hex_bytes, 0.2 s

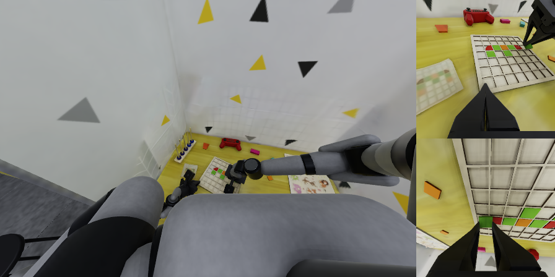R 159 626 291, 22 97 14, -85 12 51, 23. L -54 643 276, 64 49 59, 73 -14 -67, 0. Base. Camera 664, 0 72 69, 100 0 0

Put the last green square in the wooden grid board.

82F83680A800800800CD7800800800800800800FFF800800800
